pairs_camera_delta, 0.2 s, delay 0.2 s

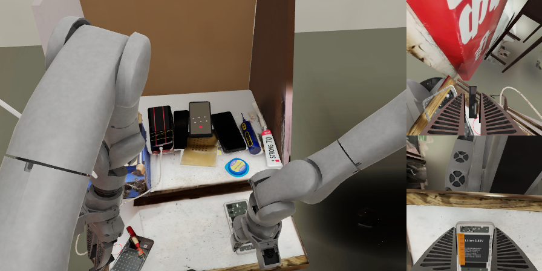R 120 285 945, -2 51 86, -98 16 -11, 69. L -266 307 896, -24 81 53, -65 -54 53, 27. Camera 906, -2 -69 -73

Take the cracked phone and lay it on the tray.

R: rotation rx=+0.0 ry=+0.0 rz=+0.1 grip=+15 | L: position x=+0 y=+7 z=+7 rotation rx=+0.0 ry=+0.0 rz=+0.1 grip=-1
